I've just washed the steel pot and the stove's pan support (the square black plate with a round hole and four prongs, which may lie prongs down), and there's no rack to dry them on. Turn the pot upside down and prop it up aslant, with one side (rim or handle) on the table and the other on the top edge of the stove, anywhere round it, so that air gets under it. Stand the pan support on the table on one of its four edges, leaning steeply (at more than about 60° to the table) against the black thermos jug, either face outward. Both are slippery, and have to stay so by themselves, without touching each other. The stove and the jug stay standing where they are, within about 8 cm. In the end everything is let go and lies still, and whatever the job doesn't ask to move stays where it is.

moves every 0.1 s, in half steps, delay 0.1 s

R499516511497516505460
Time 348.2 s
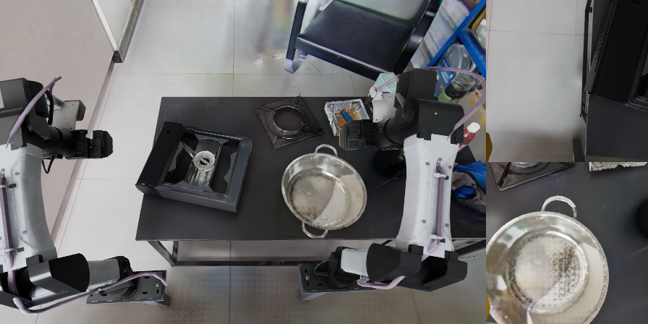C560 R577640353497587549600502502094 L404641347499588547600498505094

R498530521494532508460
R498542530491546511460
R499546534489554513475
R503546532489558513486
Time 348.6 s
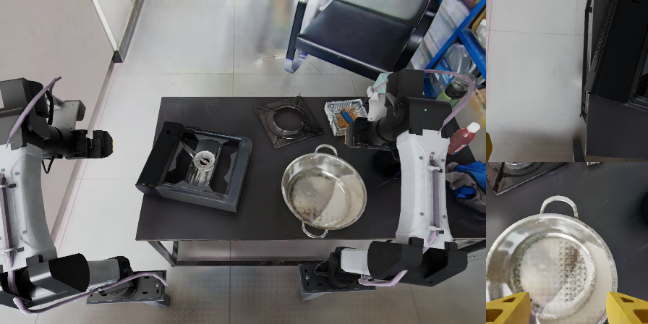C560 R576645356500589546599505490039 L404641347499588547600498505094

R503546532492560515500
R502544531492560515500
R500544531491560513500
R499544534493560512500
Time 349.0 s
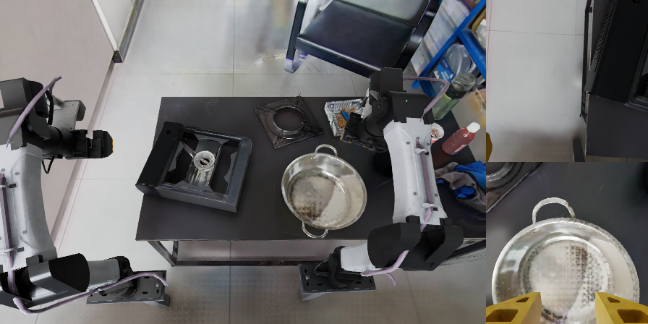C560 R576653361506592539592510463031 L404641347499588547600498505094

R499546534493560512500
R500546531493562512500
R500546531493562512500
R499544534493560512500
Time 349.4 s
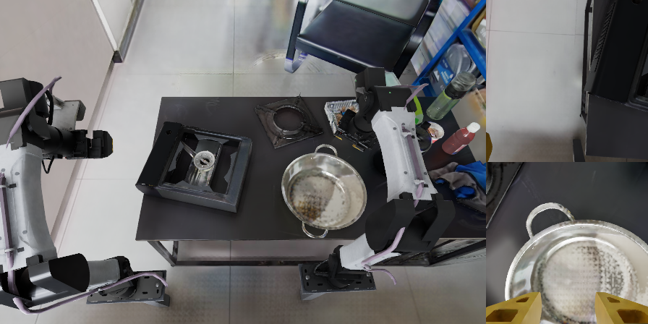C560 R576661365510595531578512439031 L404641347499588547600498505094

R497540536493560512500
R496536540495560512500
R497528544499560511500
R497526542499560511500
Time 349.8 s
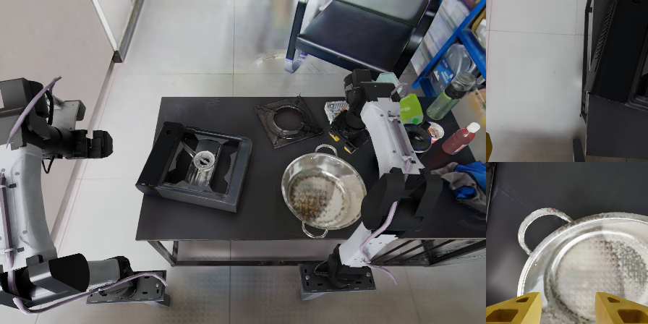C560 R576671369511598519557510418031 L404641347499588547600498505094

R496526540498558509500
R495530541497558511500
R492532539497558511500
R492532539497558511500
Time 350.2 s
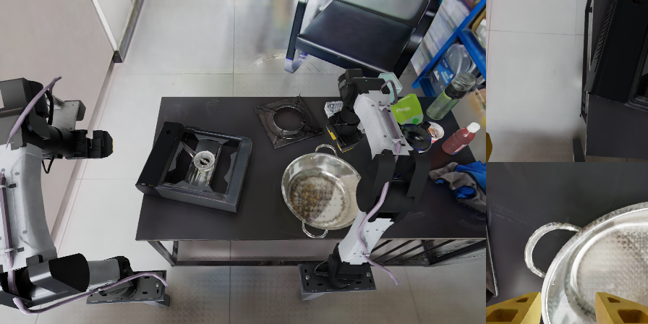C560 R576678375511599512532508406031 L404641347499588547600498505094

R490532540495558514500
R492518531499544511500
R493516527499540511500
R493512527500538508500
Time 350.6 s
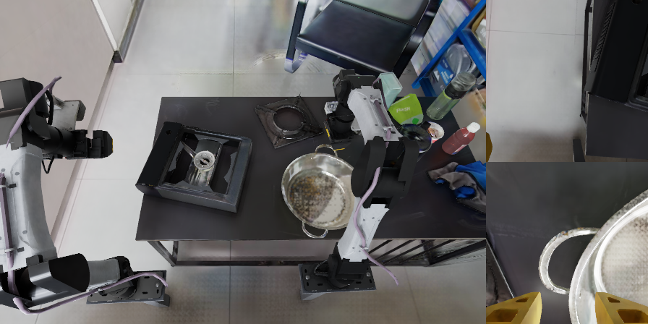C560 R575684379508599506508505400031 L404641347499588547600498505094

R493514529500538508500
R495512520500528506500
R495510518500524506500
R497506519500522506500
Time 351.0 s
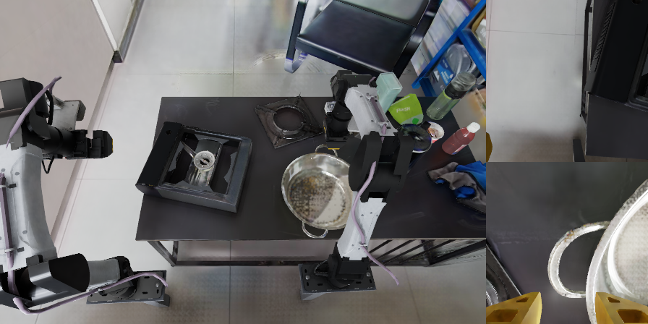C560 R574687382506600503494503400031 L404641347499588547600498505094

R498506521500522506500
R499510519500522506500
R501508518500524506500
R501508518499524504500
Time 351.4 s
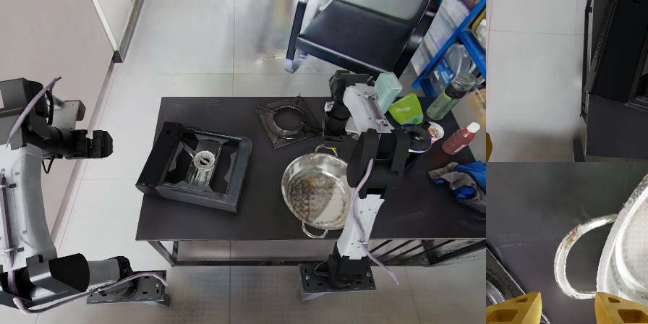C560 R573690383504600501485501401031 L404641347499588547600498505094

R502504516501518504500
R503500512501512502500
R505496511502508501500
R505496511502506501500
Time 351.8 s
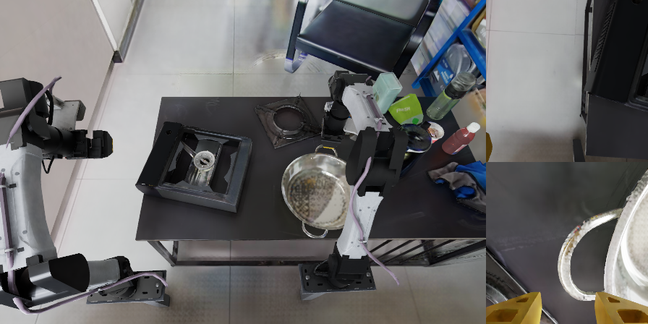C560 R572691384503600499479500402031 L404641347499588547600498505094

R505496509501506502500
R505496509502506501500
R505498509502506501500
R505498509502506501500
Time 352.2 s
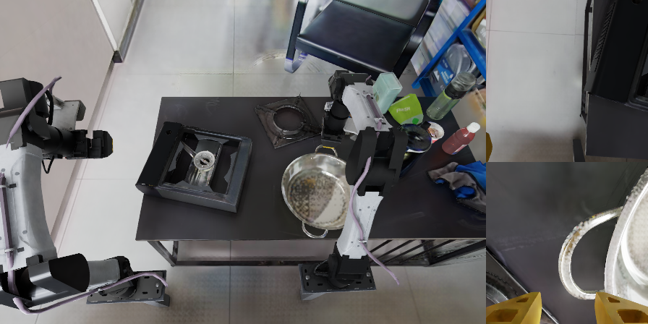C560 R572691384503600499478500402031 L404641347499588547600498505094

R506498507
R506498507
R506498507
R506498507
R506498507
R504498507
R502498508
R500498506
hold
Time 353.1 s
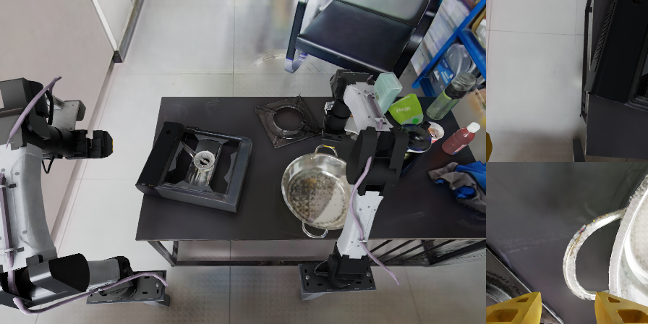C560 R573690385502600500476500403031 L404641347499588547600498505094

hold
hold
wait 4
R501520498500498500500
R501536498
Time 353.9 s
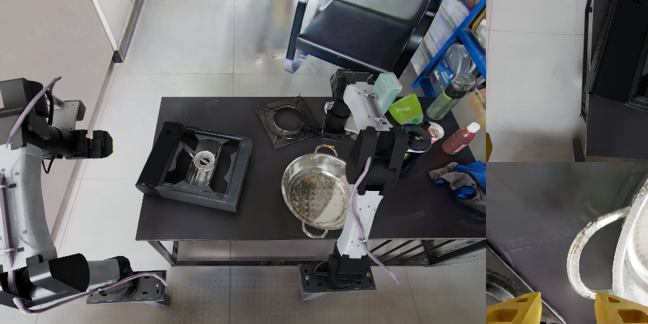C560 R573690386502600501476501403031 L404641347499588547600498505094

R502548491496496501500
R502546485494494500500
R503540487496494501500
R502538485494494500500
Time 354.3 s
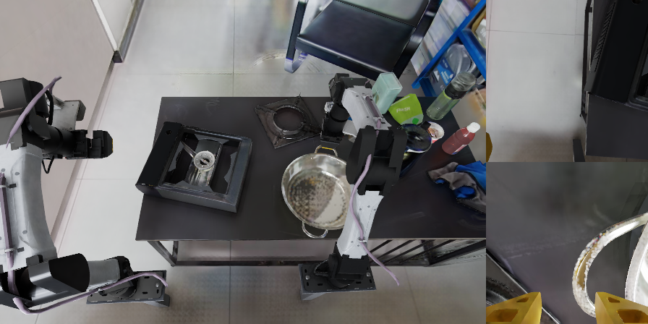C560 R573695386502600502476502403031 L404641347499588547600498505094

R502528485494494500500
R503524489496494499500
R506528492496496499500
R508530492496496499500
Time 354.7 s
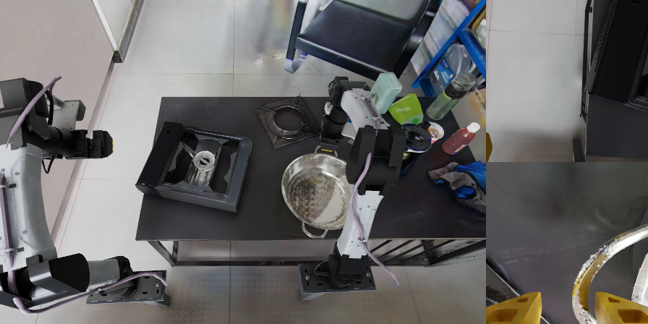C560 R573698386502600501477502403031 L404641347499588547600498505094

R509532494496496499500
R509530494496496499500
R506526492496496499500
R504520491496496499500
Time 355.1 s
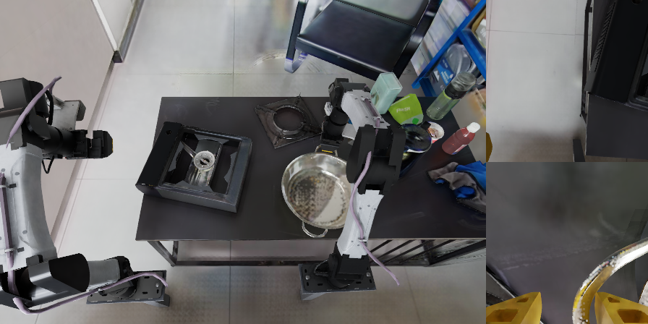C560 R574700387502600501477502403031 L404641347499588547600498505094

R504518491
R504518491
R502518491
R504518491
R504516491
R502516491
R504516491
R504516491
R504516491
R504516491
R504516491
R502514491
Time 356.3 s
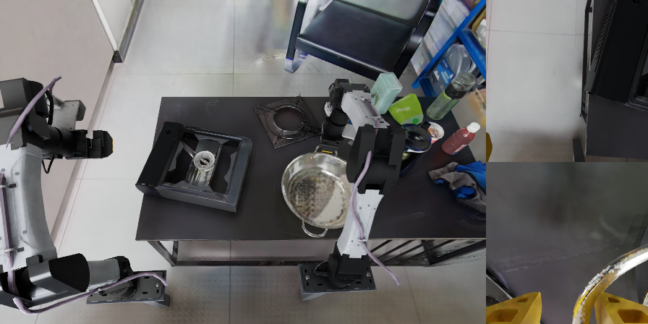C560 R574701387502600501478501403031 L404641347499588547600498505094

R502510493
R501504496
R501502496
R501502496
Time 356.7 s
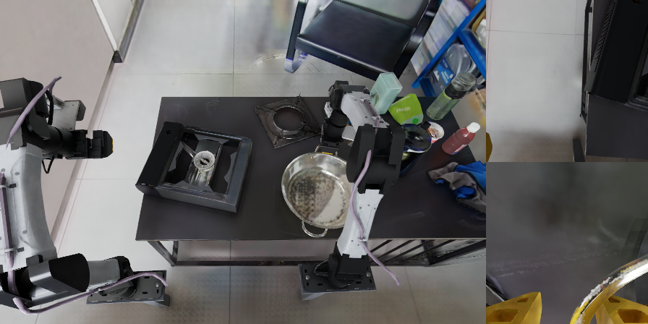C560 R575702386502600500479501402031 L404641347499588547600498505094

R501502496
R501502496
R501502496
R501502496
R501502496
R501502496498500501469
R501502496498500501469
R501498502502500499488
R502498501501500498488
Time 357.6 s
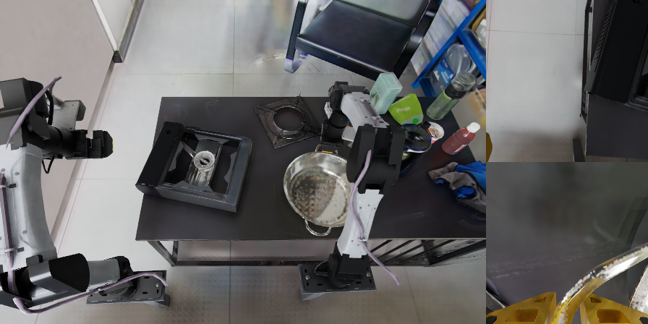C560 R574702385501600499478499402013 L404641347499588547600498505094

R502498501501500498488
R502484501
R502468501
R497424490506496498490
R493380481514494496490
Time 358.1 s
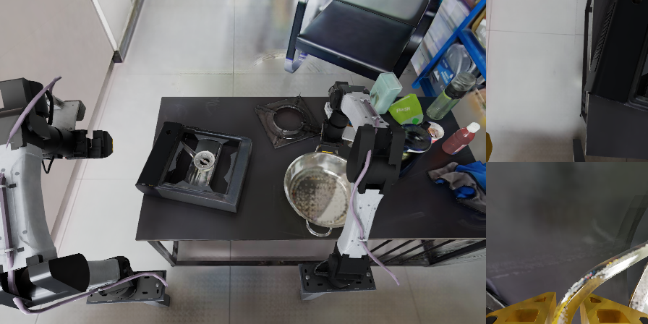C560 R574702385501600498479498402013 L404641347499588547600498505094

R487342476522490496490
R488352495528492497490
R487338497536490496490
R471340483534486497490
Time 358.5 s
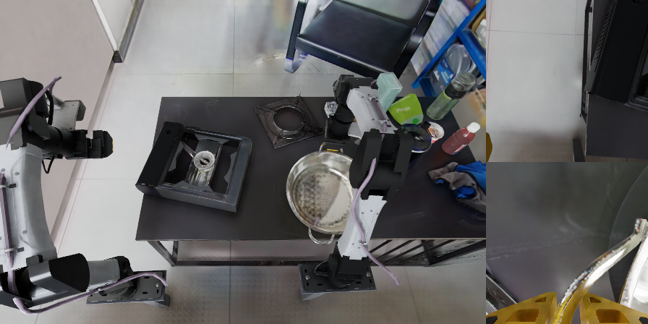C560 R575689380502600499481499402013 L404641347499588547600498505094

R456330466535480499490
R462358481535482499490
R451360480541478499490
R439362467541472499490
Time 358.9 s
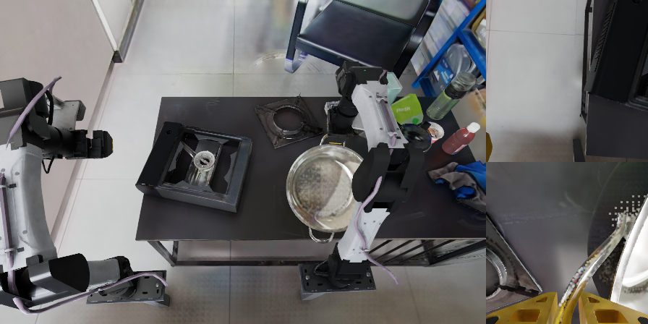C560 R570673376503600508488509401012 L404641347499588547600498505094

R425352454544464501490
R425344446547460504490
R438354448548460508490
R448366452546458510492
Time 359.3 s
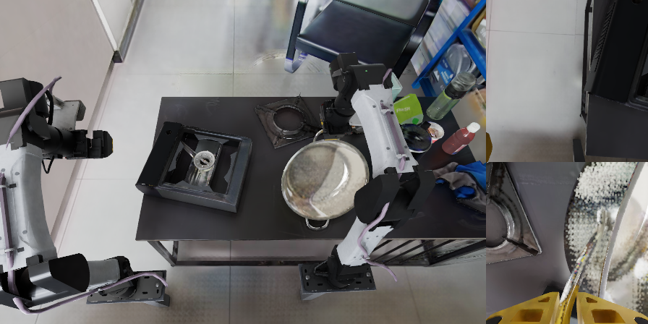C560 R560657369500597523505523403009 L404641347499588547600498505094

R452372453547456512491
R452374453547454514492
R450376452548452516492
R450376452548450518492
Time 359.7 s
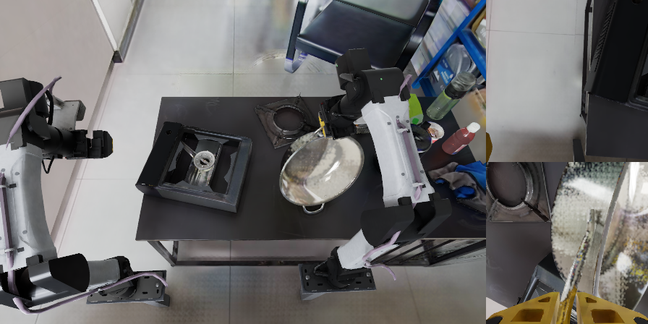C560 R555645363491593536522537410009 L404641347499588547600498505094

R447376458549450522492
R447376465552450525492
R447376471553452529492
R449376472554452531492
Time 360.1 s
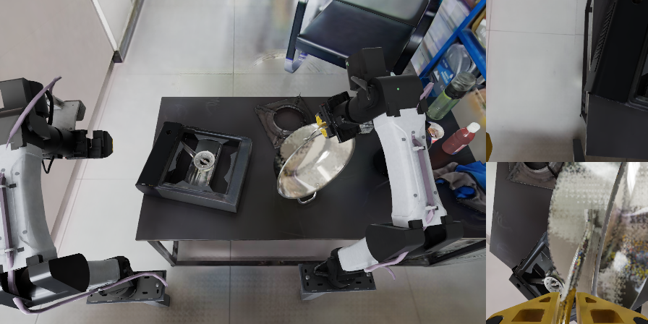C560 R549636360476586544537551422008 L404641347499588547600498505094

R450376470552452531492
R450374468553452533492
R443374466556450537492
R440374460557450541492
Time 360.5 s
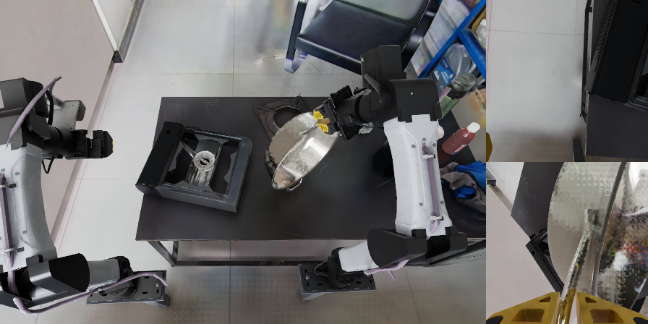C560 R545629360458576549543564437008 L404641347499588547600498505094

R435382451556452545492
R430396442548452547492
R429406438542450549492
R429408438540450549492
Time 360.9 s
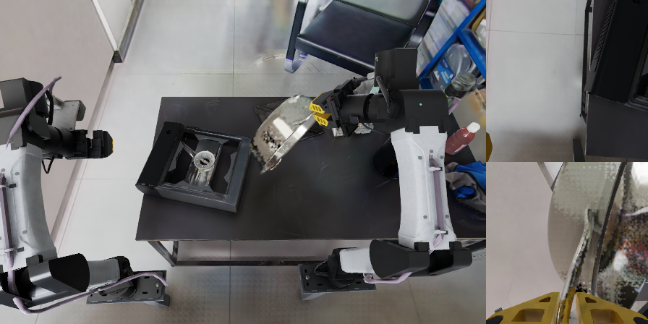C560 R540621360439558554540581458008 L404641347499588547600498505094

R431408436543454553492
R434410431542458555492
R449416425529466544492
R451422418522468544492
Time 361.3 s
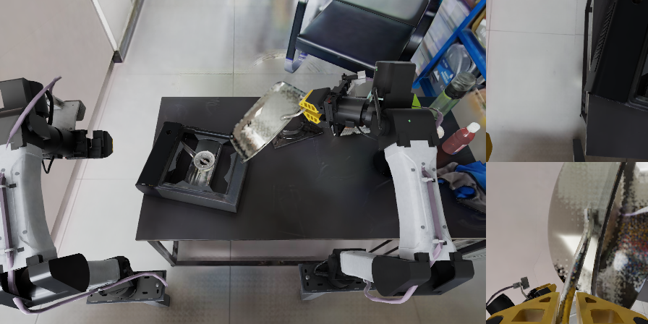C560 R533618361423535554528594478008 L404641347499588547600498505094

R453428426524472541492
R458430429523474539492
R463438425512476530492
R464440427512474528492
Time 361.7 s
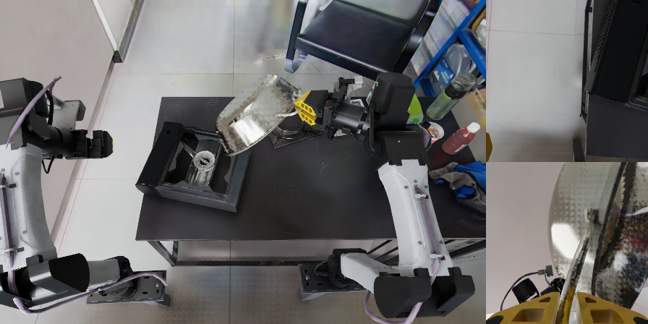C560 R529615360417517553513598488008 L404641347499588547600498505094

R465438431518476528493
R466436435522478529492
R467440432518478528492
R474444436512480522492
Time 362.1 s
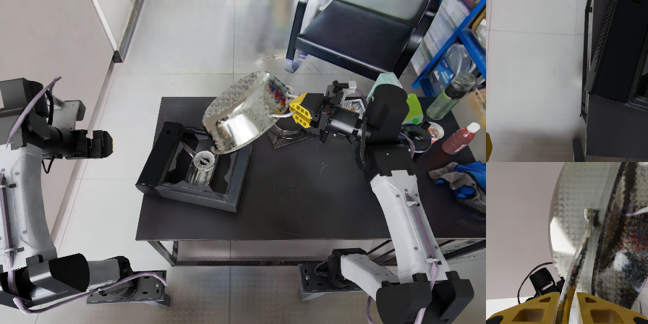C560 R526614358413503550501600495008 L404641347499588547600498505094

R482448441508484512492
R488446447510488508492
R491440451516490506492
R491440451518492504492
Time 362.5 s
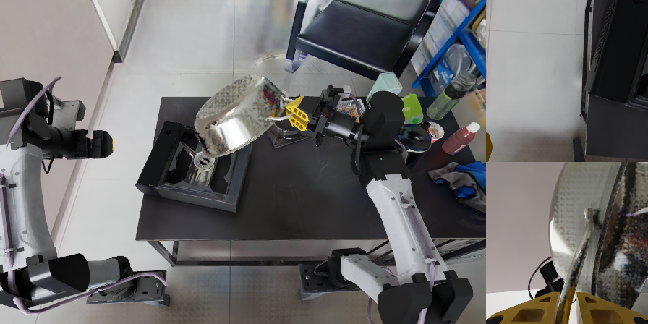C560 R524615356412500547495599491008 L404641347499588547600498505094

R491440451519492503492
R491440451521492502492
R491438451521492502492
R491438451521492502492
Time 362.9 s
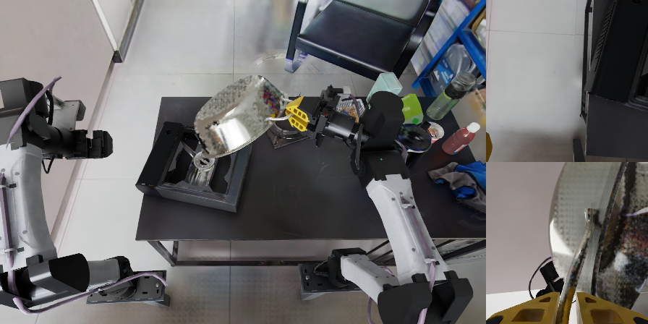C560 R524615356412500547494599490008 L404641347499588547600498505094

R491438451521492502492
R493436452522492504492
R493438452522492504492
R493442458519492503492
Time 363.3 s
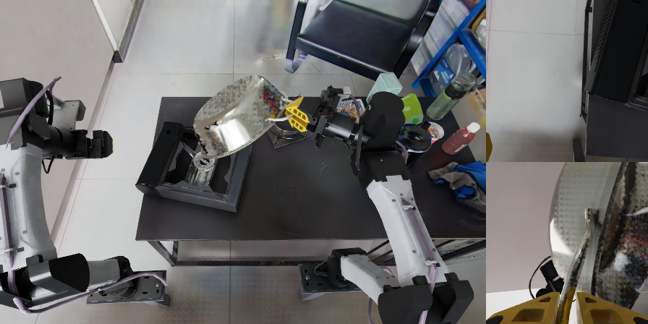C560 R524614355411499547494599491008 L404641347499588547600498505094

R493452465517492502492
R494456471515494502492
R494456471515494502492
R494456471515494502492
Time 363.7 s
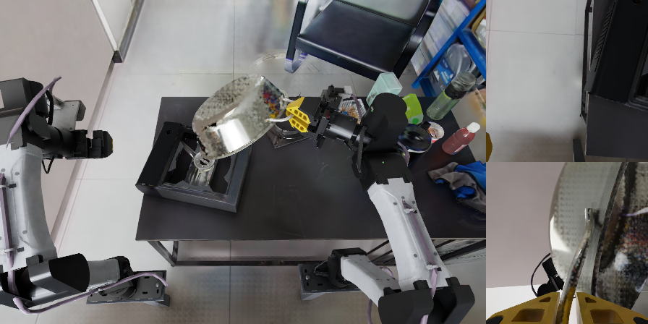C560 R523612354411498546494600493008 L404641347499588547600498505094

R494456471515494502492
R494456471515494502492
R494456471515494502492
R495458474513496503492
R499462480511496501492
R499472488509498502492
R501480496506500500492
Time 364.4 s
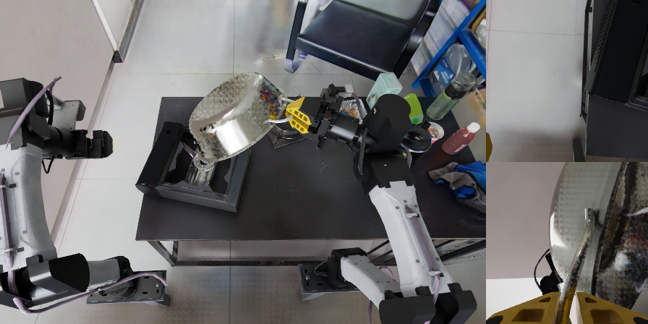C560 R522609351410496543493600496008 L404641347499588547600498505094

R502486499
R502486499
R502486499
R502486499
R511514495503504497492
R520544490501504496492
